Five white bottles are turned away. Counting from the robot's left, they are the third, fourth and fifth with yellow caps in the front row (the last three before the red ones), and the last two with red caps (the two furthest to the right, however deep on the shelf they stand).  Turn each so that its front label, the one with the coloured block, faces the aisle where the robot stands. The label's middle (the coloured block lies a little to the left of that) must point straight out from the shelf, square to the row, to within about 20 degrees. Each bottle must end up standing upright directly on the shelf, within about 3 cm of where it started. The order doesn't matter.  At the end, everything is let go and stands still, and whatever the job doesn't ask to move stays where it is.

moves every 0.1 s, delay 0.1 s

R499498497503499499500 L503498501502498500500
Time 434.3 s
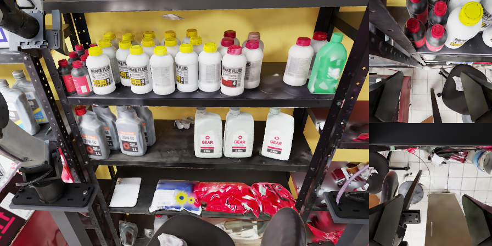C537 R655562410505587549600499493087 L402567430505558581600500494087

R499497494506498499500 L506497502505496500500
R493494490512498498500 L514495503510494500500
R488487487519498496500 L519491503515492500500
R478483490526499495500 L527485505520492500500
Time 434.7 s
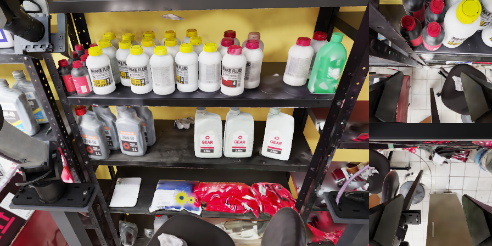C537 R654564406505585552600500491087 L408570429505557582600500494087

R474481496530500494500 L529482507523491499500
R471485506530501495500 L531483511523491497500
R472487514528503496500 L530483513523491496500
R479488518523503498500 L521481513520491496500
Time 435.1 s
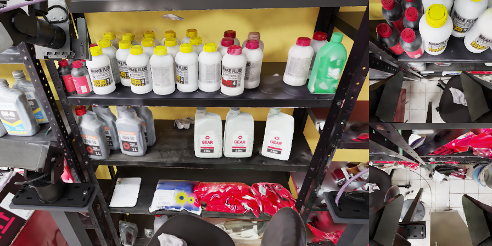C537 R645563402511571570599497488087 L422571429506544590600503492087

R479488521522502498500 L522479513520492495500
R479489521523503498500 L525477513521493494500
R478491518521503498500 L528479511519495494500
R479487516522505496500 L531481511518496493500
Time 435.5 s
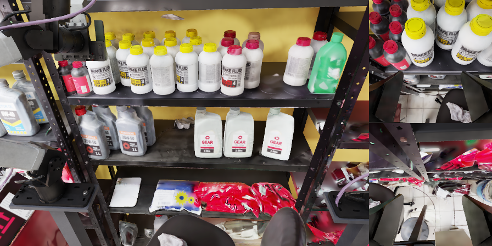C537 R636565405511558580599499487087 L433571431507531595600503491087

R481485517523507495500 L532481512518496493500
R484488516521507496500 L530483511516496493500
R484486515521508497500 L533485510516497493500
R485484515523510496500 L534485508516497493500
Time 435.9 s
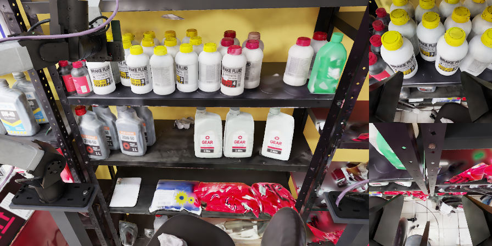C537 R627566409512545588599499487087 L445569434510519598599501490087

R487485513522509497500 L531486506514497494500
R486483512523510497500 L532483504515497494500
R487479513525511498500 L533484504515497494500
R486480512524509498500 L530487502513498495500
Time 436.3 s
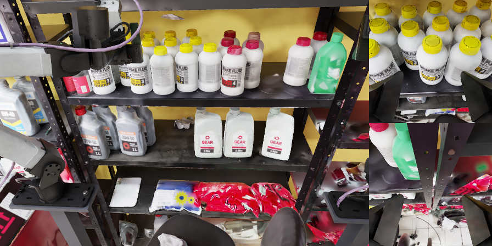C537 R617568411514531594599497487087 L458570435512508599599500488087

R485478511525509500500 L531489501513498495500
R484475511527509501500 L533487500513498494500
R483475510526508501500 L531489499512499495500
R481472510527507503500 L533491498511499495500
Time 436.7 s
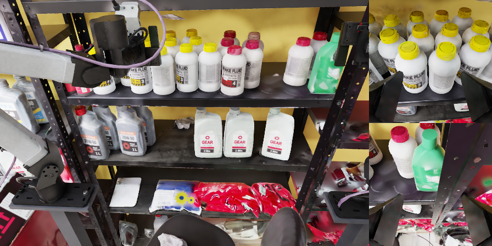C537 R606569415512515598599496488087 L471570435515499599599501485087

R480467510528507505500 L533490497512499495500
R480468509526505505500 L531490496511500495500
R478473510524504504500 L533490498511500496500
R477478510523503504500 L534487499511500495500
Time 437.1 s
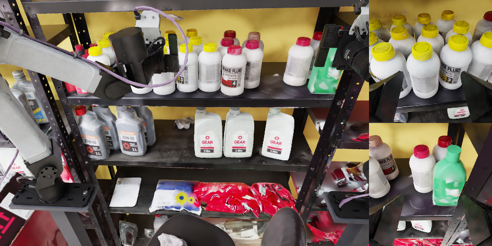C537 R596566418511496599599500489087 L481573434517491598599503484087

R479480507520502504500 L531486499510500495500
R484483508516501504500 L528484502509501495500
R490483508514501504500 L521483504508501494500
R491489508511500503500 L519484506507501494500
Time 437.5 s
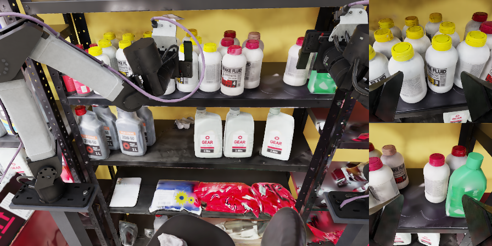C537 R588567422509486599600501491087 L490575434517485597599504483087

R491493506509499502500 L518488505506501496500
R494495503506499501500 L515491504505501497500
R497497502504499500500 L511492504504501498500
R499497500503500500500 L509492503503502498500
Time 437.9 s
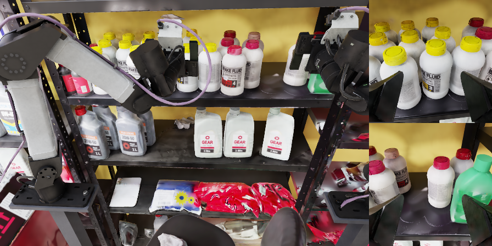C537 R586569424509483598600501491087 L493576436516483597599504484087

R499501501 L508493503502502498500
R499505501500500499500 L509494503
R500505501500500498500 L510495504502502499500
R500503501 L510496503
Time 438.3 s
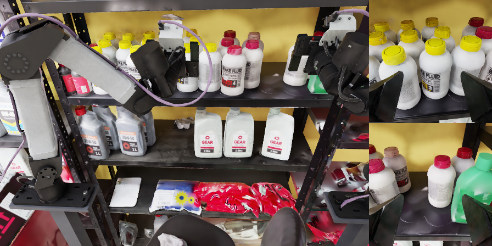C537 R586571425509484598600500491087 L493576436516483597599504484087

L510494503502502499500
L509492502502502498500
R500496499 L508491502502502498500
R500495499 L508491502502502498500
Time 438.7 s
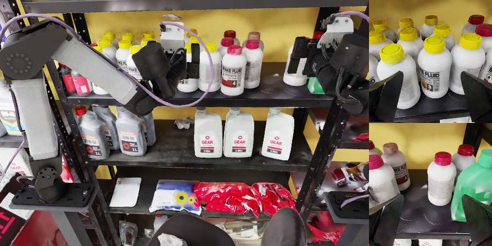C537 R586572425509485598600499491087 L494577436516483597599504484087

R500496499 L508491502502502498500
R499497499 L507493502502502499500
R499498499 L504496501
L502499501
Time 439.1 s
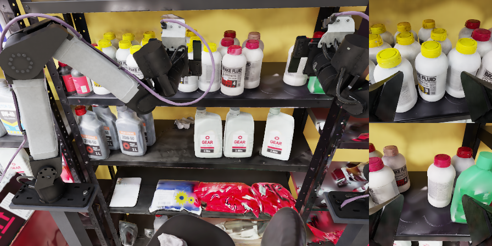C537 R586571425509483598600499490087 L496575437518481597598503482087

hold
hold
hold
hold
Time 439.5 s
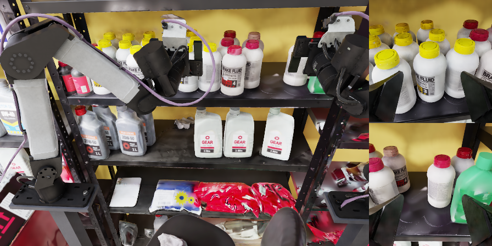C537 R586571425509483598600499490087 L496575437519481596598503482087

R502496503502503502487 L500500505500500500481
R504492506504505503487 L501501509500501500481
R505493514506510503476 L503502516500502500488
R507494520507514504484 L505504521
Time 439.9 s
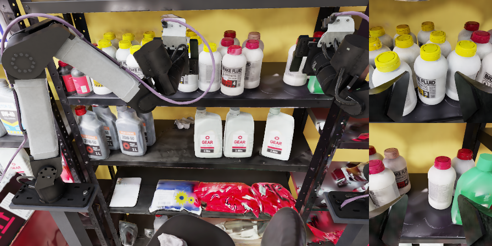C537 R585571427510481598599499490068 L496574439518480596598504482068

R509495527507517503490 L508506526499503500500
R511492531508519504500 L509508529498503501500
R512481522509516505500 L509509519497503501500
R513482520509515505500 L508510516497503502488
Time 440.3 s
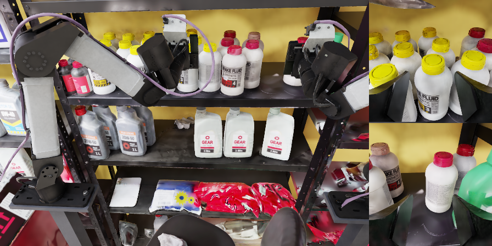C537 R585577436521480596597496478059 L496574449518479596598503483068

R512486518507513504500 L507510514497503501488
R511494522504512502500 L506509517497502501492
R509497517502510502500 L504510514497501501500
R509495514502509502500 L504509511497501501500
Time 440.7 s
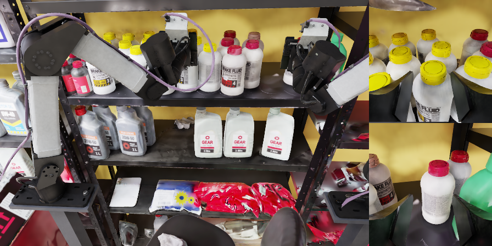C537 R587576441530477593595497469059 L497574454519479596598503482056

R508494513502508502500 L504509508497501501500
R507496514501508501500 L503508509497501501500
R507499514501508501500 L502508509
R506499513501507501500 L502508508
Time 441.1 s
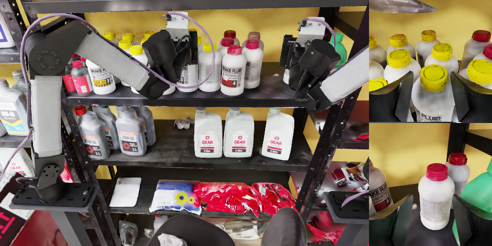C537 R587576444533476591594498465059 L498574456519479596598503481056

R505500511500507501500 L503509506497500501500
R503499510500506501500 L503508505497499500500
R502498508500505502500 L502508503497499500500
R503499507500505502500 L501508502497499501500
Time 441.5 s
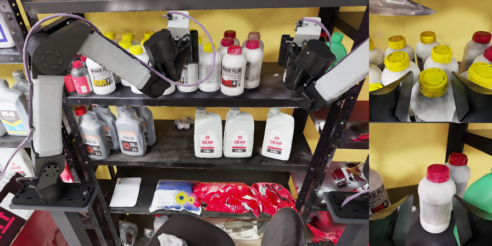C537 R587576446536475590593497463059 L499574458519479596598503481056

R503499505500504502500 L500508501497499501500
R503499505500504501500 L500508501497499501500
R503499505500504501500 L499508501497499501500
R503499505500504501500 L499508501497499501500
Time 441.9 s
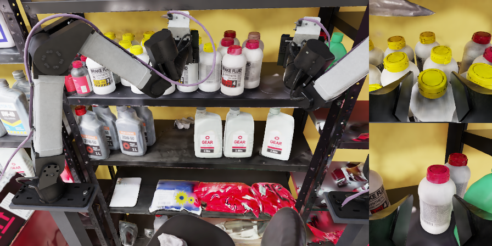C537 R587576446537475590592498462059 L499574458520479596598503481056

R502500504500503501500 L499508501
R502500502 L499506500
R502500501 L499504500
L498502500
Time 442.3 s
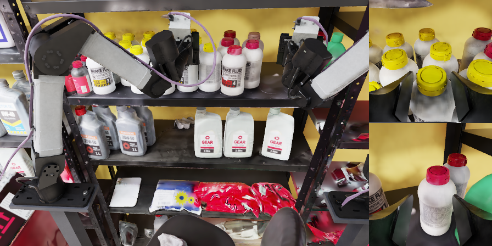C537 R588576447539476589591499459059 L499576458520481596598504481056

hold
hold
hold
hold
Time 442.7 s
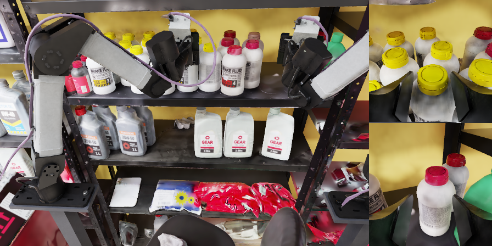C537 R588576447540476589591499459059 L499576458519481596598503481056

L500500500500500500474
L500500500500500500474
L500500500500500500483
L500500500500500500483
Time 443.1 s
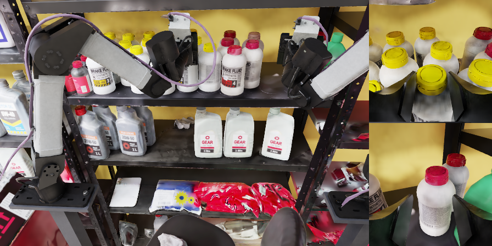C537 R588576447540476589591499459059 L499576458519481596598503481047

L500499500500500500483
L500494499502500498490
L500489499503500497490
L497477498505496494490
L494465497506492491490
L493457495507485490490
L491450492508479490490
L492449490509477490490
L493448488510477489490
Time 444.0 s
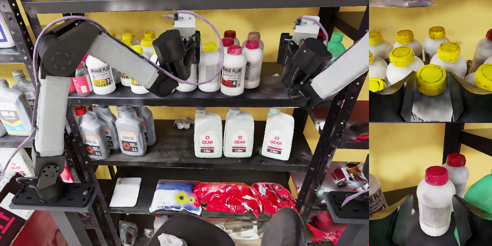C537 R588576447540476589591499459059 L498576459501483598600507500047

L493452489511480487490
L494458490511484487490
L498473492509490489490
L501486494506494492490
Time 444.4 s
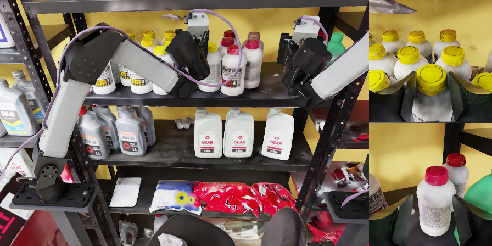C537 R588576447540476589591499459059 L499576458481480596598506521047

L502493494504498495490
L504498495502500498490
R502499502500501500500 L504497495503502500514
R504498503500502500500 L503497495503503501514
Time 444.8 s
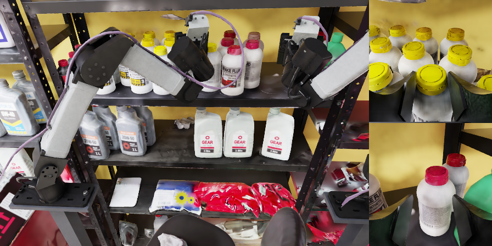C537 R588576447540475588591499459059 L497576457475481595597503526048

R506498508501504500500 L503498494501506501509
R507499511501505499500 L504501493500509502500
R508500514500506499500 L506499493500516502504
R509499514500507499500 L508493494500520502506
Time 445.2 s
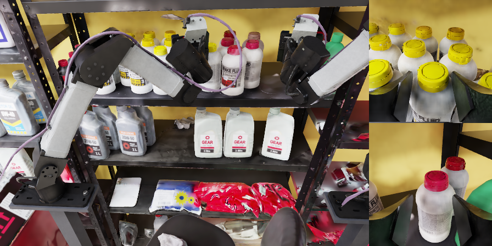C537 R590575451543474587590498455059 L497578457479480596598500522060

R510497514501507499500 L507492495500523503506
R510498513501507499500 L509491497501524502500
R509501508500506500500 L508492498501520501500
R508500506500505500500 L507491499501520500500
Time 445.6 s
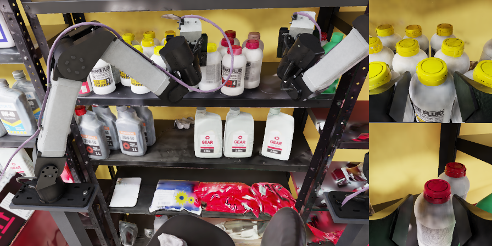C537 R592574456547473584587498450059 L498578456496481598600503504065

R507499505500504500500 L506491498501520500500
R507499505500504500500 L505491496501519500500
R506500506500504500500 L503489495502518499492
R506500506499503500500 L501490494502517499492
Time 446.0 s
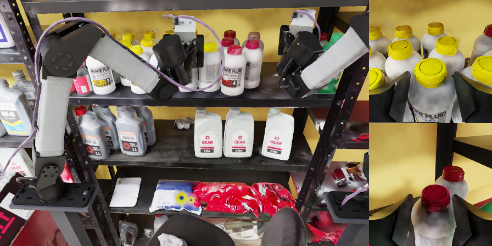C537 R594573458550472582585498448059 L498578457510482598599504491063

R505501504499503500500 L500491494501514499495
R504502502 L499492496501509500500
R502503502 L498492498500506500500
R502504501 L497493498501504500500
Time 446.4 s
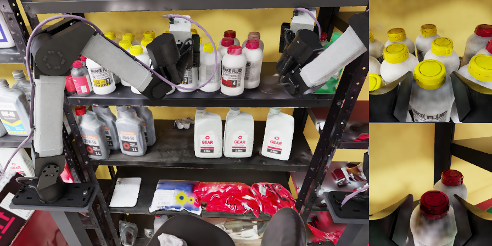C537 R595572459551471581584499446059 L499578457518482597598503482058

R501504501 L497492498501504500500
R501505501 L496493497501503500500
R500505501 L496492497501503500500
R500505501 L496493497501503500500
R500505500 L496492497501503499500
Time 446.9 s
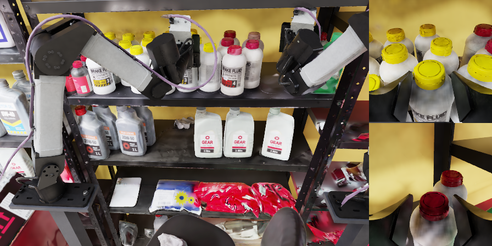C537 R595572459551471581584500446059 L499578457519482596598504481058

R501505500 L496493498
R501505500 L496493499
R500504500 L497495499
R500503500 L500498499
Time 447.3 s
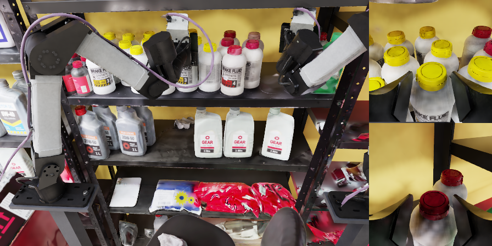C537 R595573460552472581584499446059 L497576457520481596598503480058

R500502500 L502500498
L503501498
L503501498
L502501498
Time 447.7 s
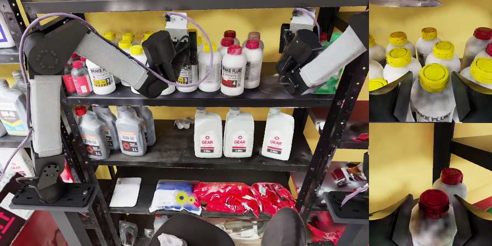C537 R595573460552472581584498446059 L497576457520481596598503480058

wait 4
L502500501500500501506
L503500502499500501506
L503499503
L503499504
L502499504
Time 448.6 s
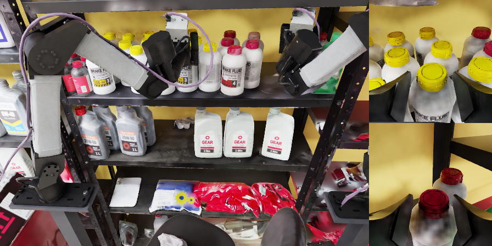C537 R595573460552472581584498446059 L498576456521481596598503479063

L503499503
R500500500501500501471 L503499503500499500466
R500500500500500501471 L503499503500499500466
R499500500501500500482 L502499504500499500480
R499500500501500500483 L502499503500499500483
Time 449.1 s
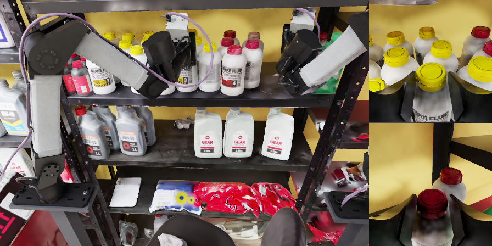C537 R596573460552472581584498445048 L498576456522481596598503478047

R499500500501500500483 L502499503500499500483
L501499502500499499483
R499496500502499501490 L500493502502499497490
R499492499503499502490 L500488501503500495490
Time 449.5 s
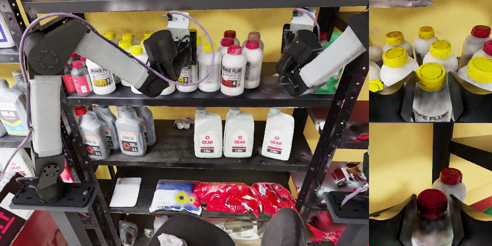C537 R596573459552472581584498445048 L499576457522482596598504479047

R496483496506497502490 L498476499505495493490
R492474492509494503490 L496464498506491491490
R485468483511491504490 L495454497507484489490
R478462474513487505490 L493445495508480488490
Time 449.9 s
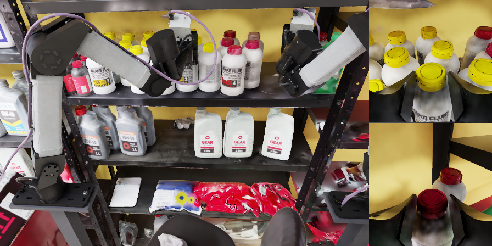C537 R596573459552472581584498445048 L499576457514483598599505486047

R470460465512483505490 L492445494509477488490
R465458461511480504490 L490448492509477488490
R467456459512479505490 L491454492510480487490
R472452459514480507490 L492456493511483486490
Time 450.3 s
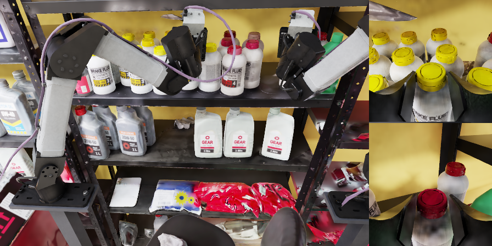C537 R587573450542474587590496456048 L500574456491483598599508510047

R477455463516482508490 L498470496510490488490
R480457467517484509490 L503484498508496492490
R486460476517487509490 L503484500507500494490
R491472482514489507490 L504492500505502497490
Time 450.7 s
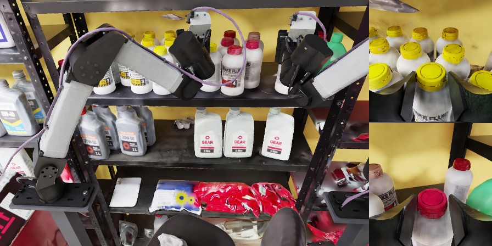C537 R581573442533476591594495465048 L499576455478484596597505523047

R494480486511491507490 L504499501504502500490
R495489488508493505490 L503494501504503500515
R494499491503494502490 L502490503504503501515
R493498492503494501519 L500489499503503501519
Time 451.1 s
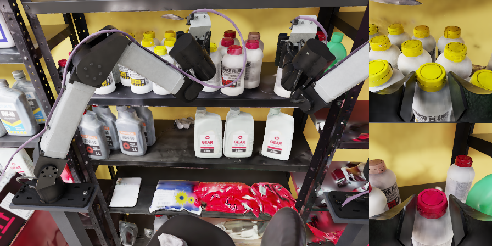C537 R581573441532474591594497467048 L499575455477483596597502524061

R493497492502495501519 L500492494502503501507
R488499493501490500526 L496495485501504501514
R486500494500486500511 L491497478500505501511
R485501496499479500506 L488497471500509501513
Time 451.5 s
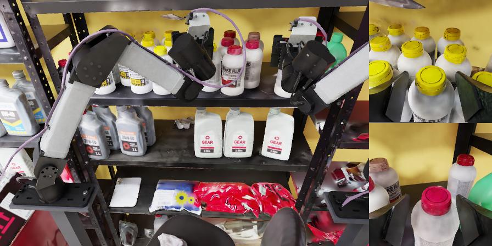C537 R580575440528475593595496470075 L498576454477483596597504523077

R485499497498474501500 L488493467500512499507
R487497496498471502500 L486492471501516498500
R485498495497469502500 L485494476500518500500
R484502493496468502500 L485499483500521503500
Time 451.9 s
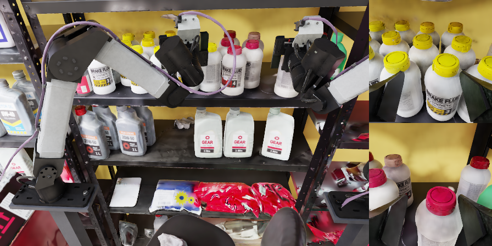C537 R578573440508476597600497491075 L492574445486484598599501514084

R483504491495467502500 L487503487499523504500
R484505490495467502500 L488506493498525504490
R483504488495467502500 L488509498497525504490
R482502486496467501500 L488511505496524504500
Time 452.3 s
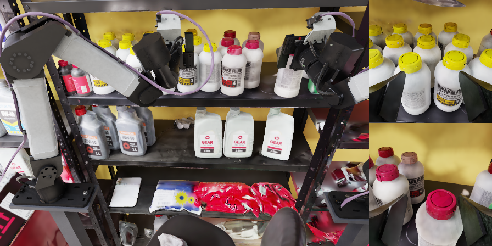C537 R578573441484479597599498516075 L485572442505484599600501495074

R482501485497467501500 L490513507496524504500
R483500484497468501500 L493513512497520504494
R484498484498470502500 L495513514497516504494
R485495484499475502500 L498512510497512503500
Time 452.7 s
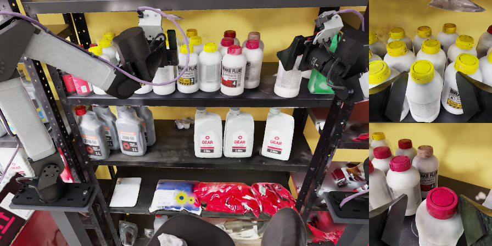C537 R578575440461484591592498539075 L480572448519485597598501481069

R486493487500479502494 L500510508498509503500
R488493490500482502494 L500507506499506502500
R489493491500484502500 L499505507499504501500
R489493492500486502500 L499504507499503500500
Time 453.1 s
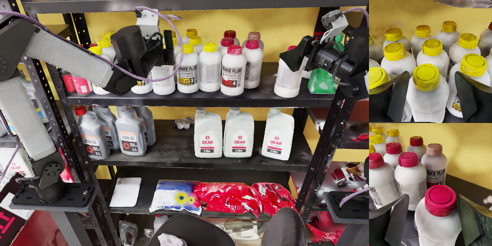C537 R578575440451484586587499550070 L479574451523487596597503477069

R489493492500488502500 L501504506
R491494494500491502500 L501504505
R494494496500493502500 L501506504499502501500
R496494498500494502500 L500508504
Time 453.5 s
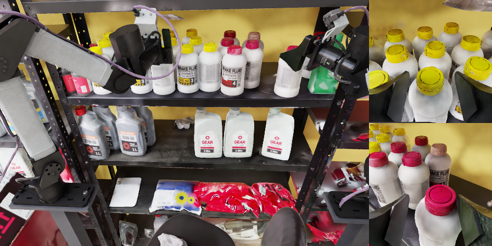C537 R578575440447485583584499554070 L478573453523487596597502477069

R497494499500495502500 L501509504
R497494498501496502500 L501508503
R497493497501497502500 L502507502
R497493497501497502500 L502505501
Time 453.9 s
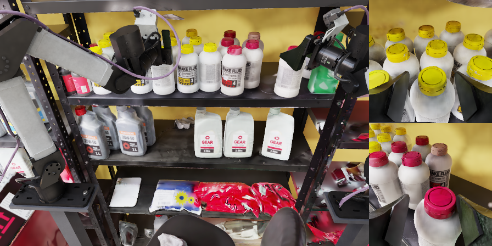C537 R578575440446485583584499555070 L478574454523488597597502477069

R497493497501497502500 L502505501
R497493497501497502500 L502505501
R497493497501497502500 L502505501
R497494497501497502500 L501505501
R497494497501497501500 L501504500
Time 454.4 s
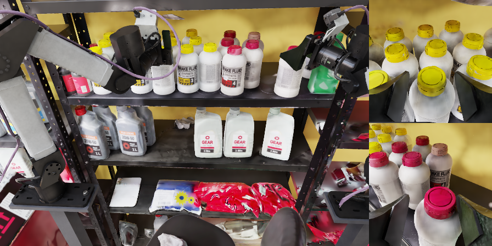C537 R578575440445485582583500555070 L478575454524488596597502476069

R497494497 L500503499
R497495497 L500502499
R498495498 L499502499
R499496499 L499502499
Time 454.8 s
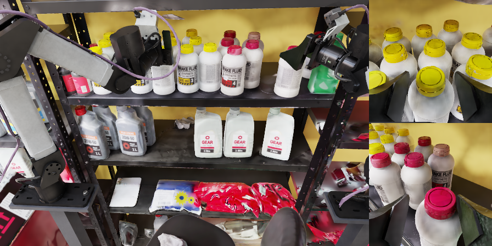C537 R577575440444485581582501557070 L479575454525488596597502475069

R499496499 L499502499
R500496499 L499502499
R500496499 L499502499
R501496499 L499502500
R500497500 L499502500
R501497500 L499502499
R501497500 L499502500
